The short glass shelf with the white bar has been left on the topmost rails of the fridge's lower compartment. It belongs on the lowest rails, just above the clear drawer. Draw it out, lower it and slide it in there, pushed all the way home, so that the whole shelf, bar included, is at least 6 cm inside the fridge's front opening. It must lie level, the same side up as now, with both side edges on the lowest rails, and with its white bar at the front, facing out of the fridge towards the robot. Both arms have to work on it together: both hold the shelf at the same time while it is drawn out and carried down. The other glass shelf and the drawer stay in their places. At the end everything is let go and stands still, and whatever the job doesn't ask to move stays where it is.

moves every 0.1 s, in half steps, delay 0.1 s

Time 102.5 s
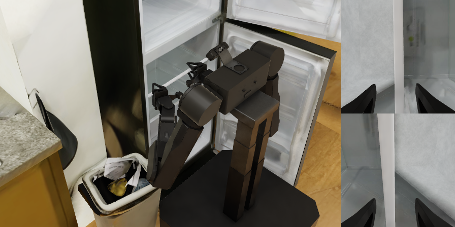C544 R525826679430500571500400500045e620848604 L484826638461500592499600500045e487838518

L501498507
L501498507
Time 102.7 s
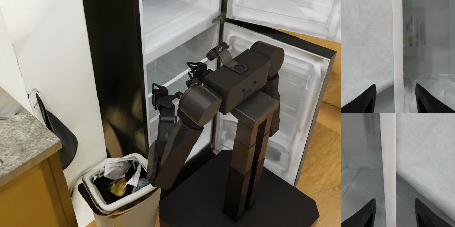C544 R525826679430500571499400500045e621848604 L484826638461500592499600500045e487838519

L501498507
L501498504
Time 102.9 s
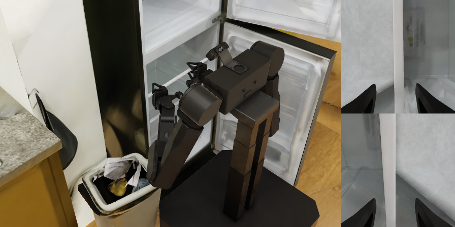C544 R525826679430500571499400500045e621848604 L484826638461500592499600500045e487838519

hold
hold
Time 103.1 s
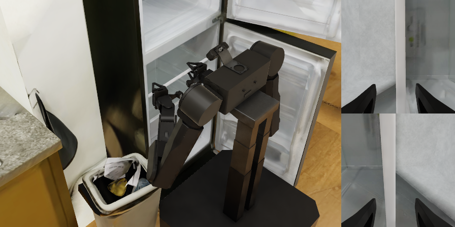C544 R525826679430500571499400500045e621848604 L484825639461500592499600500045e487838519

hold
R500504500499500501485 L501504501500502500484
R500506500499500501485 L501508501500502500484
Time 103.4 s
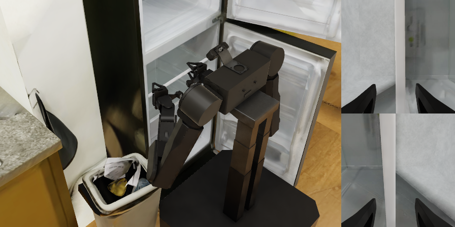C544 R525826679430500571500400500042e621848604 L484826639461500592499600500041e487838519

R500506500500500500461 L500508500500500500462
R503502500500500500471 L499504499500500500472
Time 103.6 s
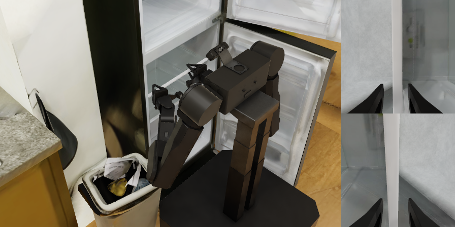C544 R525827679430501571500400500022e621848604 L484826639462500593499600500021e487838519

R501502499500500500484 L500502497500500500485
R501498499500500500494 L500498497500500500494
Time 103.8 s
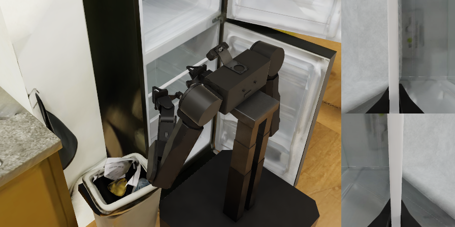C544 R525827679430501571500400501006e621848604 L484827639462500592499600500006e487838519

R501498499500500500494 L500498497500500500494
R503498500501500501494 L501498499501500499494
R510496490 L510494490
R518490482 L516488482
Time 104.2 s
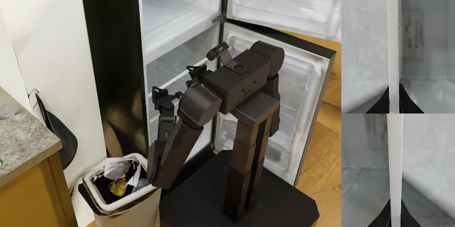C544 R525827679430501571500400501006e621848604 L484827639462500592499600500006e487838519

R537486463 L538486462
R552486448 L554484446504502501494
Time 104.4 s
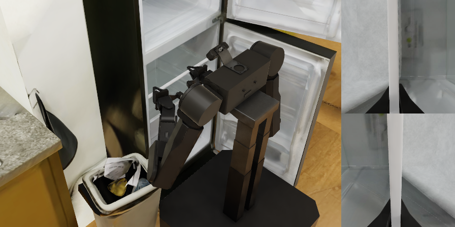C544 R526827678430501571500400501007e623847603 L486827638461501592500600499006e488838518

R537486460 L541484459
R535486462 L541484459
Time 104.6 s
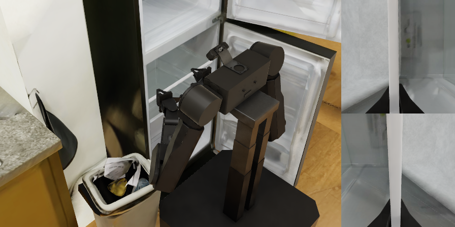C544 R531827673430501571499400501007e627846598 L490827633462501592500600499006e490838515

R542488455504500504494 L545486452504500504494
R558486439504500504494 L561484436504502504494
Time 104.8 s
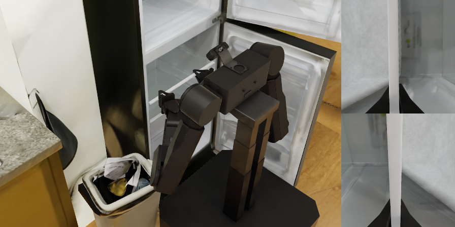C544 R534827670430501571500400501007e630845595 L493827630461500592499600499006e491838512

R557486438504498504494 L561484436506502503494
R552484442 L558484439506502503494
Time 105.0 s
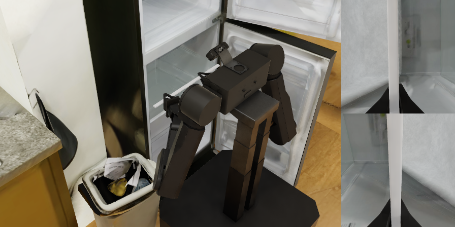C544 R540827664430499571501400500007e637842588 L498827625461499592498600500006e494838507

R552486442 L559486438
R554484441 L559486438
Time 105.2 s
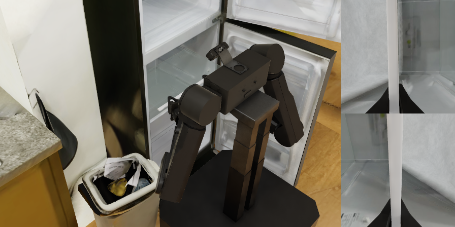C544 R545827659430499571501400500007e643838582 L504827620461498592498600501006e496838502

R554484441 L559486438
R552484442 L558484439
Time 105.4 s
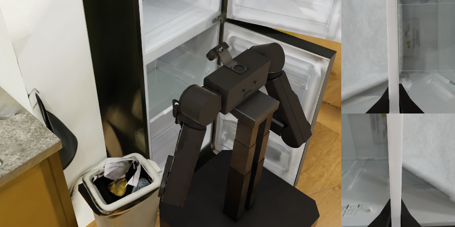C544 R550827654430499571501400500007e648833577 L509827614461498592497600501006e499837498

R551492443 L557492441
R551498443 L557500441
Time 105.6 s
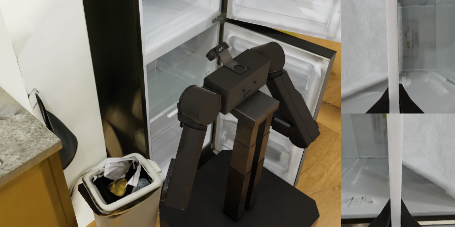C544 R556827648430499571501400500007e654827571 L514827609461498592497600501006e502836493

R548504446 L554506443
R533524462 L540526458
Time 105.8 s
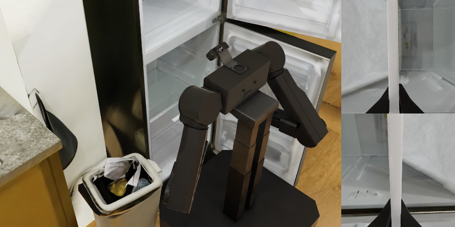C544 R561829643430500572501400501007e659820566 L520829603461499592498600500006e504835489

R518540476506498503494 L524542473506502503494
R513556482 L518558479
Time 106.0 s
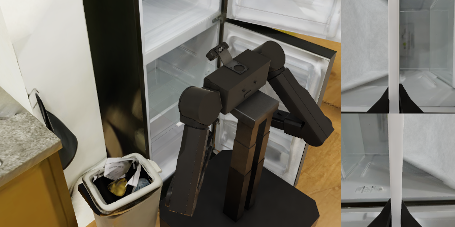C544 R565833639430499572501400500007e661816564 L523832600462498592499600502006e506834486

R508564489 L513566484
R503568494 L507568490
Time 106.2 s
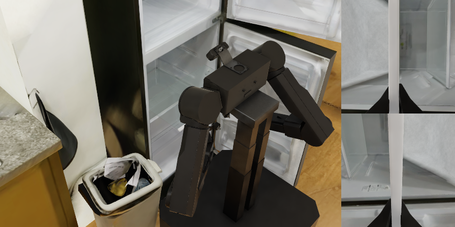C544 R566839637430499572501400499007e661816564 L525839598462498592499600502006e506834485

R496566501 L501568496
R492564506 L499566501501500507494
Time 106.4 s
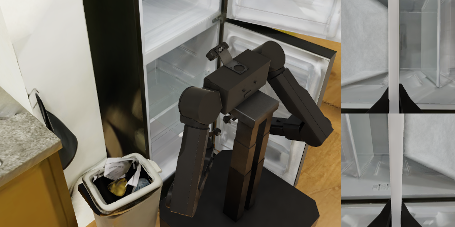C544 R567847636430500571501400501007e661818565 L526847597462499592499600501006e507834485

R494562508506500503494 L497566506503500506494
R493560510504500504494 L497564508503502506494
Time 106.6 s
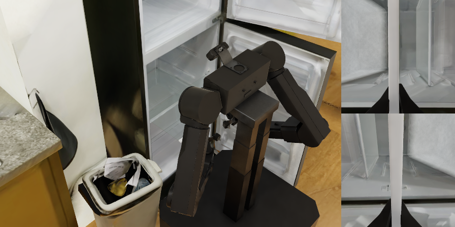C544 R567855636429500571501400500007e659820566 L526854596461499592499600501006e508835486

R494564508 L496566507503502506494
R494564508 L496566507503500506494
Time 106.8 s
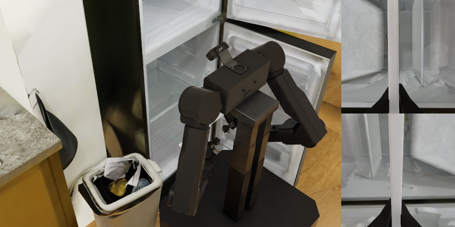C544 R567862636429499570501400500007e657823569 L526861596462499592499600501006e508836488

R494566508 L497566506503500506494
R494566508 L497566508503502506494
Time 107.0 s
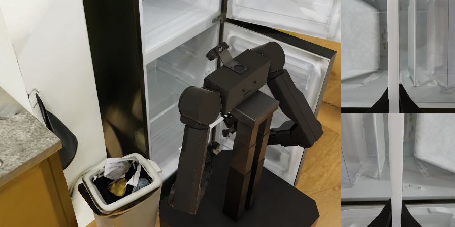C544 R567869636429499570501400500007e654827571 L526869596461499592499600501006e510838491

R494568508 L494568508503502506494
R493568510 L494568508503502506494
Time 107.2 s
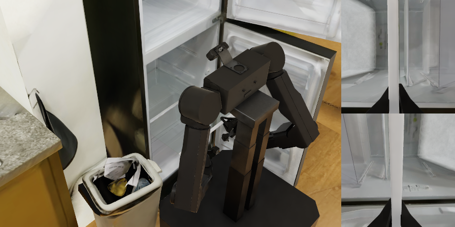C544 R567876636429499570501400499007e651830574 L526876596461499592499600501006e511840494

R493568510 L494568508503502506494
R493562513 L494562511501502507494
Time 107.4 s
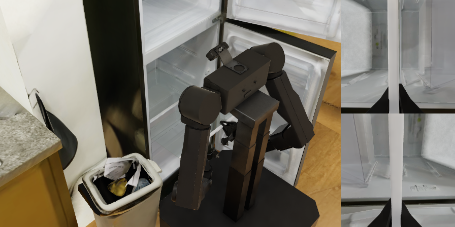C544 R567884636428498570501400499007e648833577 L526883596461498592499600501006e512842498

R492554511 L493552513500502506494
R492542511 L492542511
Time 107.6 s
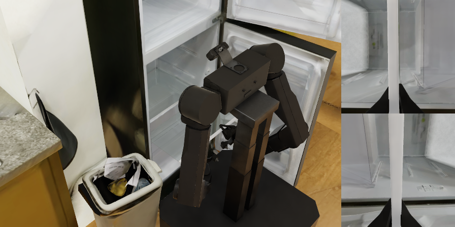C544 R567890636428499570501400499007e644836580 L526890597461499592499600501006e514843502

R493522510 L493520510
R487510516 L487510516
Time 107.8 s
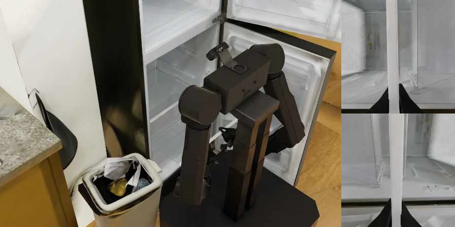C544 R567895636428499570500400499007e641838582 L526894597461499592498600500007e515845505

R484502521504502504494 L483502520506502503494
R480500525504502504494 L479502527507502504494
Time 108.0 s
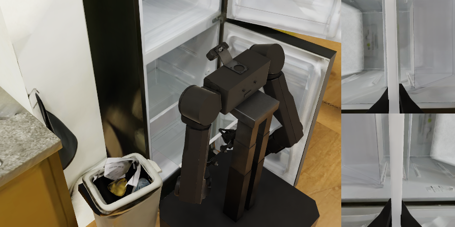C544 R566897636428500570500400500007e640839583 L525897597461500592498600499007e515845507

R482498524504502504494 L480498525507500504494
R484498521504502504494 L484498521
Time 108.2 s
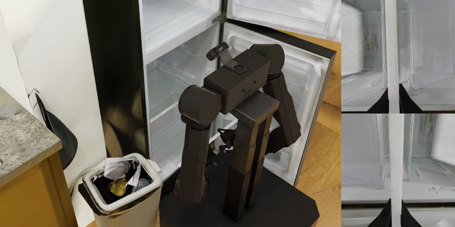C544 R565898638428500570500400500007e638840585 L524898599462499592498600500007e515846510

R486498520 L487498518
R486498520 L486498520
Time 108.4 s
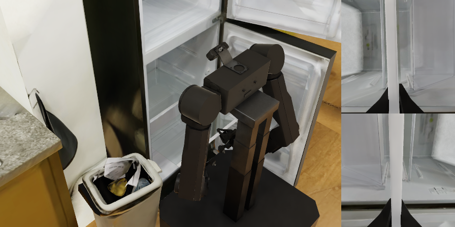C544 R565899639428500570500400500007e637841586 L523899599462499592497600500007e515846511

R484496521504502504494 L484496521
R487492518504504504494 L487492518
